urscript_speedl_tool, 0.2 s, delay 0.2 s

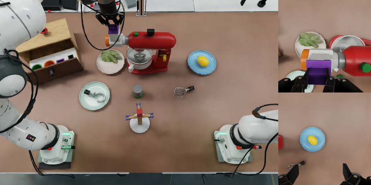R 511 569 650, 7 100 -3, 100 -7 0, 89. L -141 690 629, 2 100 1, 100 -2 -3, 35. Camera 1058, -1 93 36, 100 1 0

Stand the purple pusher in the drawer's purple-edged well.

speedl(in_tool([0.000, 0.000, 0.000, 0.00, 0.00, 0.00]), a=5) # right
rq_move(0) # right
speedl(in_tool([0.002, -0.003, -0.168, 0.00, 0.00, 0.00]), a=5) # left
rq_move(254) # left
